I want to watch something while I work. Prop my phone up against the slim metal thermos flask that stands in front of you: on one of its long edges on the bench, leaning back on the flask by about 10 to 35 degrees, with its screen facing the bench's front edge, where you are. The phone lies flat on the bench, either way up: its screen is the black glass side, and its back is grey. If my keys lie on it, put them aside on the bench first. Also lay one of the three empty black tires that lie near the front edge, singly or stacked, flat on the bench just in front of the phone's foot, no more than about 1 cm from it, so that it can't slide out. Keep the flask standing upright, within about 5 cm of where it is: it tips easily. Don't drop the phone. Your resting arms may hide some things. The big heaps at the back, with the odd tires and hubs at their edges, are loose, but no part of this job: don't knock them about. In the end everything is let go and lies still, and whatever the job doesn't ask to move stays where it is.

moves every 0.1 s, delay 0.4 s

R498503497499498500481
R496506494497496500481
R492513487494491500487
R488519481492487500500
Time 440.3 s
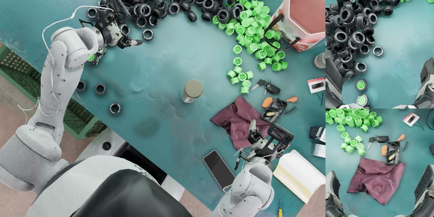C587 R593739249542556572584505447121e527739140 L477740334566559547557501418120e401733238

R487523476490486499500
R486524475489486499500
R486525475489485499500
R486525474489485499500
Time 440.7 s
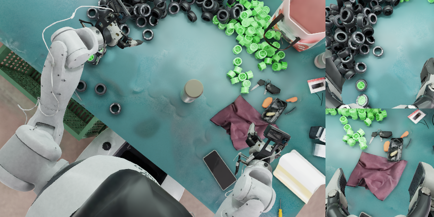C587 R589742246534559573589503455103e529738136 L477740334566559547557501418120e401733238

R486526474488485500500
R486525474488485500500
R487524475489485499500
R486525474489485499500
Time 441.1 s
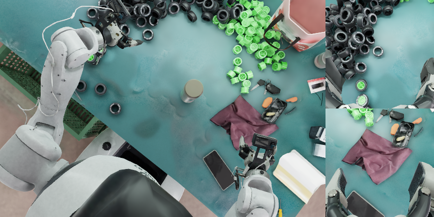C587 R583751237520569570597496476102e532734126 L477740334566559547557501418120e401733238

R485525474489484500500
R485525474489484500500
R486525475489485500500
R484525475489485500500e519481486
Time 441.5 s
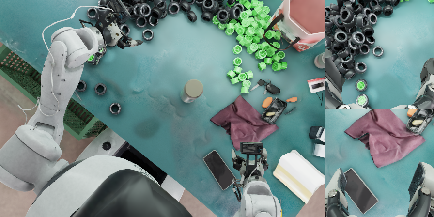C587 R576761228506579561600493499102e536729118 L477740334566559547557501418120e401733238

R484525475489484500500e523478487
R484525474489483500500
R485526475489484500500
R486524478490486500500
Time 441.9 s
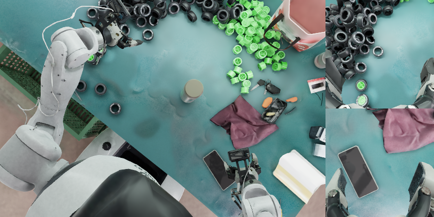C587 R569772217493588547597495525102e542723113 L477740334566559547557501418120e401733238

R491515486494492499500e520483497
R495514492496495499500e520483498
R497516492497495500500
R496517494498496500500
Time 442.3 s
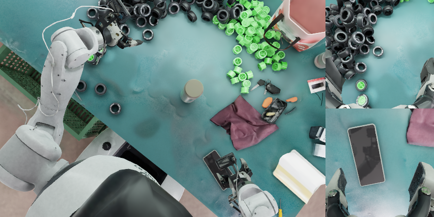C587 R563781208485593533590499544102e548717110 L477740334566559547557501418120e401733238

R498513495498498500500
R496510497498498501500e513491502
R498506499e516487502
R501506498
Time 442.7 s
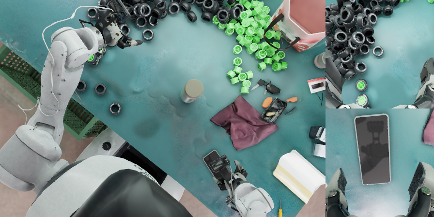C587 R560788204483595526586501551102e554713110 L477740334566559547557501418120e401733238

R500506500
R500507500
R499507500e507495502
R499507500e509493502
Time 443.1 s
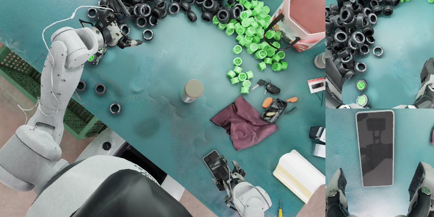C587 R559791203482595524585502553102e557711110 L477740334566559547557501418120e401733238

R501505499
R500502500
hold
hold
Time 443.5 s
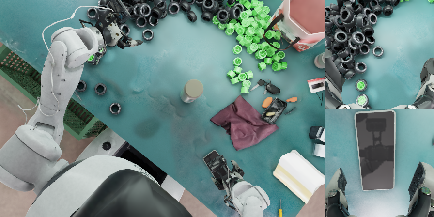C587 R559794203482595524585502553102e558711111 L477740334566559547557501418120e401733238

hold
R500503499
R500505498
R500505498
R498506498
R498507498e505496501
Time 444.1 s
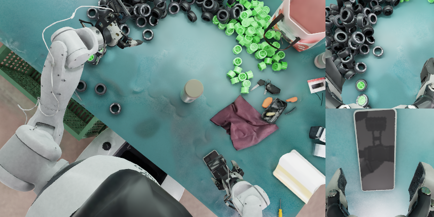C587 R559795203482595524585502553102e559710111 L477740334566559547557501418120e401733238

R498506497e507494501
R500506497
R499506498
R499505498
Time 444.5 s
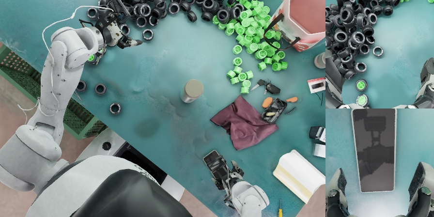C587 R559797203482595525585502553102e559710111 L477740334566559547557501418120e401733238

R499506498
R499507497
R498506497e504497501
R498506499e504497502
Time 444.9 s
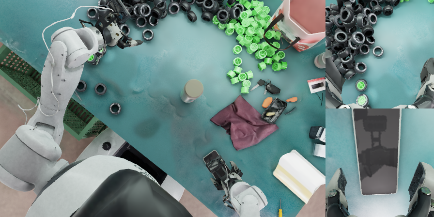C587 R559799202483595524584502554102e560709112 L477740334566559547557501418120e401733238

R500506499
R500507500
R499507500
R499505500
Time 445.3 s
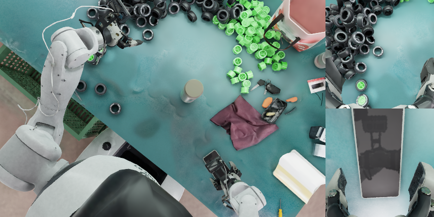C587 R559801201482595524585502553102e560709112 L477740334566559547557501418120e401733238

R499504500
R499504501
R499504500
R500504500e504499502
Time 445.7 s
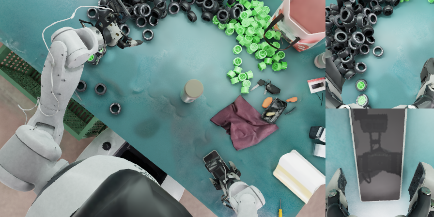C587 R559804201483596524585502553102e560710113 L477740334566559547557501418120e401733238

R500504500e504498503
R501504500
R500504500
R500500500
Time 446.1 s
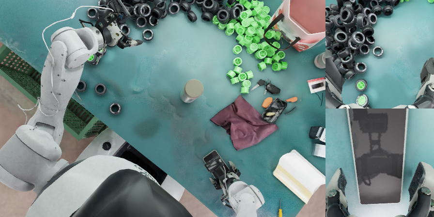C587 R559805201482595524585502553102e560711113 L477740334566559547557501418120e401733238

R500500500
hold
hold
hold
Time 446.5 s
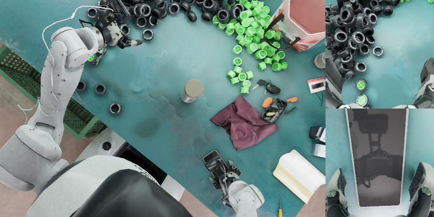C587 R559806202482595524584502554104e561710114 L477740334566559547557501418120e401733238

hold
R500500500500500500460 L502500496498501501460
R500499500500500500460 L504501492496502501460
R501498498500500500460 L509499483493504502460
R501497497500500500470 L511500476490506504461
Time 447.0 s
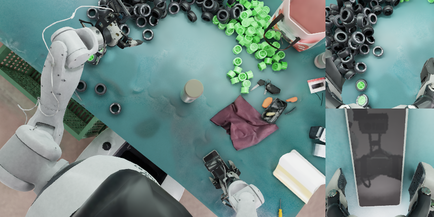C587 R559806202482595524585502553103e561710114 L477740334566559547557501418120e401733238

R500497498500500500469 L514499473489508504473e486491522
R500497499500500500469 L514499473488508504487e481488526
R500492500 L512502472488508506500
R501485500 L514501472488508506500
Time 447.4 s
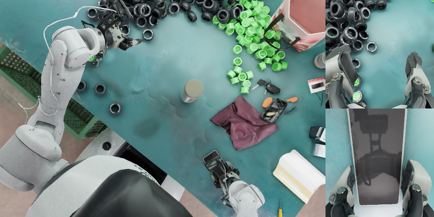C587 R559804202482595524584502554076e561710113 L479741329566565538554495416071e401733241

R498476505502499500490 L515500472488508505500e492488526
R495471508503499500490 L514500472488508504500e484482530
R488474517507497500490 L510502476490507505500
R483479524510495501490 L509503479491506505500
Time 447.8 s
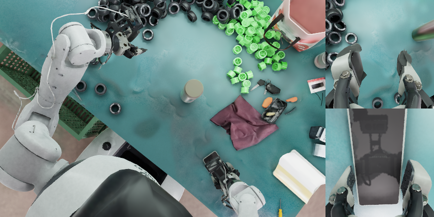C587 R558801201482595524584503554076e562707112 L485742315564575516544481413051e397729250

R480483525511496502490 L509501482492505504500e492484523
R480485526511496502490 L507501483493505504500e492483522
R479486527511495502490 L507501483493505503500
R477485529512495502490 L508502483492504503500
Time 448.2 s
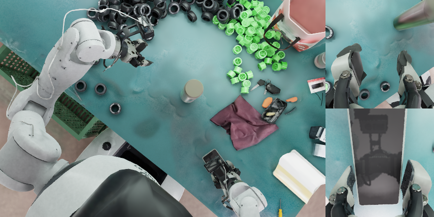C587 R555792206481593530583499556076e564704111 L490742305561579499538470413051e394724259

R484489521508497501490 L506501489495503502500e496486516
R484489521508497502490 L505501489495503503500e496485517
R482487526511496502490 L505502486493504504500
R477484530513495502490 L508501482492505503500
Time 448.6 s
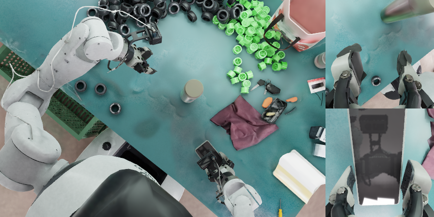C587 R546786217476586544579491561076e562707112 L494742297557581484533460415051e393718267

R484489519508496501490 L506500488495503502500e501489512
R484489520508496502490 L506500488495503502500e500487514
R482487525510496502490 L506502486494504503500
R477485530512495503490 L508501482492505503500
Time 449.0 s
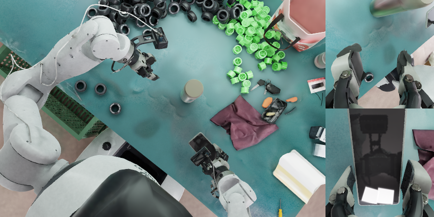C587 R540782225472581552576485563076e560711113 L496743292553581476531455416051e393715272

R484489520508497502490 L506500487494503502500e505491511
R485489520508497501490 L506500489495503502500e504488513
R482487525511496501490 L506502487494504503500
R477484530513495503490 L508501482492505503500
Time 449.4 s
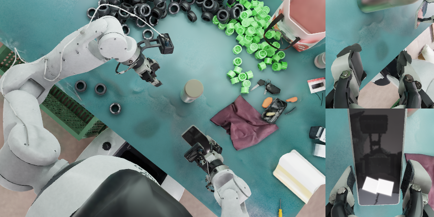C587 R533777233467573561573479565076e558715116 L498743286549580466528448419051e395712276

R485489520508497502490 L506500487494503502500e507492510
R486489520508497501490 L507502487495503502500e506489511
R482487525510496501490 L507504486494504504500
R478484528512496503490 L509504482493504503500
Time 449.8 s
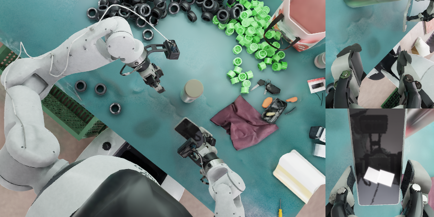C587 R525772243461561569569470566076e555721120 L501743278544577454525440424051e399709280

R483487523510497502490 L512511479494503502500
R489491516506497501490 L512518477496502501500e508497505
R493494510504498501490 L510516482e504491508
R497496505 L505515489
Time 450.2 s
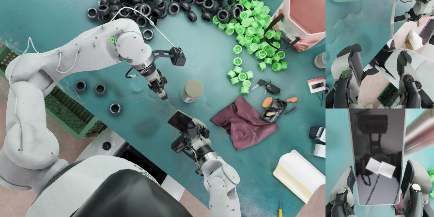C587 R519768250458553573567464565076e553725124 L504744273539575447524436427051e402708283

R499498502 L506514490
R500498501 L506513489
R499497501 L504511491e503493506
R499498501 L504509493e502489509
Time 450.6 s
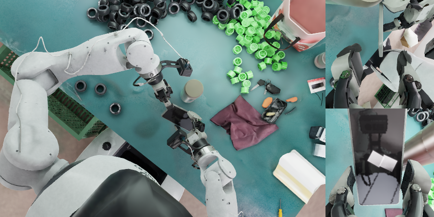C587 R515765255454547576566460564076e552727128 L508749266538573442523432430051e406708284

R499498501 L501508497
R500498501 L502506496
L502506496
L503506496e504495504
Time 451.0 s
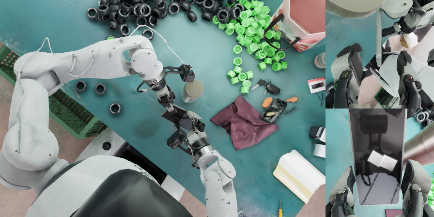C587 R515765256454547576566460564076e552727129 L511754262538572442523432430051e407708284

L502506496e503494505
L501504498
L500502499
hold
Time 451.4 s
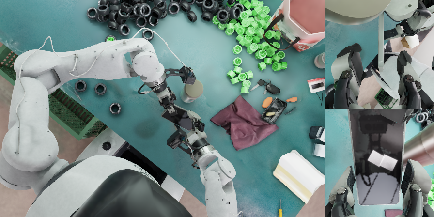C587 R515765256454546576566460564076e552727129 L512756260537572442523432430051e407707285

hold
hold
L501500500500500501460
L500500500500500501460
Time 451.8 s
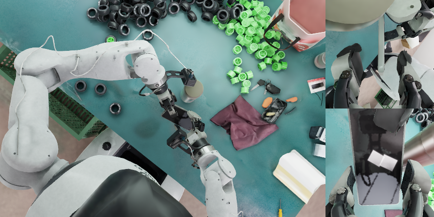C587 R515765256454546576566460564076e552727129 L512757259537573442523433430051e408705286

L500500500500501500462
L500500500500500500481
L500500500500500500493
L500500500500500500493
L500500500500500500493
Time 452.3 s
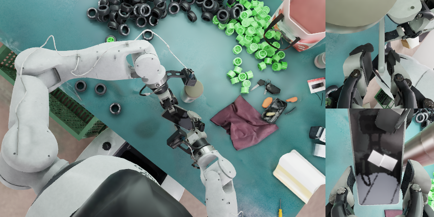C587 R515765256454546576566460564076e552727129 L512757259537573442523433430014e408705286

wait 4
R500500500500500500524
R500500500500500500524
R500500500500500500521
R500501499499500500505
hold
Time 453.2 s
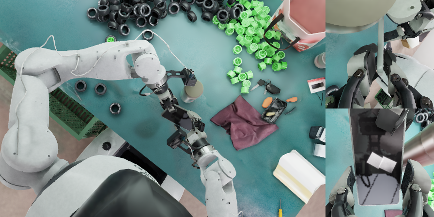C587 R515765256454546576566460564077e552727129 L512757259537573442523433430008e408705286

hold
hold
R502499496
R504496492
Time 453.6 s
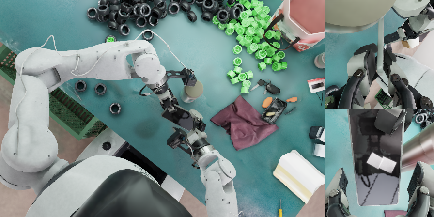C587 R515764256454546576566460564099e552727129 L512757259537573442523433430008e408705286

R511491481 L499501501500501499493
R516488474 L498501502501501497493
R513492481 L498501502e496493504
R515493482 L496500504502502495493e491492503
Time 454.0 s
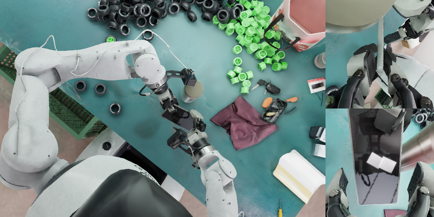C587 R515764255454546576566460564099e552726128 L512758259537573442523433430008e408705286

R520491478 L493501505503504491493
R524492476 L492502506504504491493
R525493476 L490503506504504490493
R527493476 L491502507504505488493
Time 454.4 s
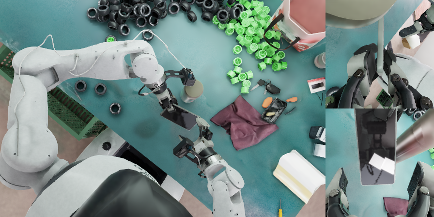C587 R521760248454546576566460564099e556720121 L511758260539572442520433429008e406704287

R527495478 L489504507504504489493
R520497483 L490506508505505487493
R516499486 L490508508506507484493
R509500492 L494515508506507483493
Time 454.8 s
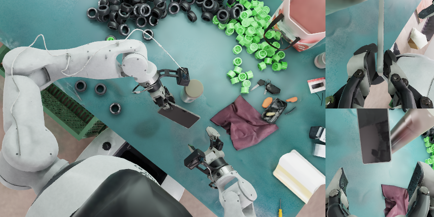C587 R530755239454546576566460564099e561709114 L508759262545569444505435424008e400703286

R504501496 L498521507505506483493
L501525505505506484493
L503525503505507484493
L504525503505507483493
